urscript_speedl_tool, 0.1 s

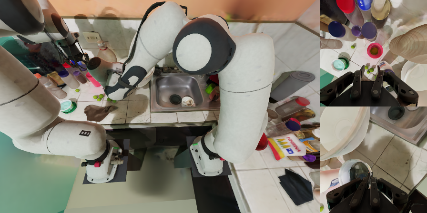R -270 618 477, 2 97 24, 62 18 -77, 4. L -532 496 625, 0 100 0, 79 0 61, 46. Camera 882, 3 85 53, 100 -3 0

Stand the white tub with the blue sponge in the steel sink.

speedl(in_tool([0.000, -0.002, 0.007, 0.00, 0.00, 0.00]), a=5) # right
rq_move(255) # right
speedl(in_tool([0.000, 0.000, 0.000, 0.00, 0.00, 0.00]), a=5) # left
rq_move(122) # left
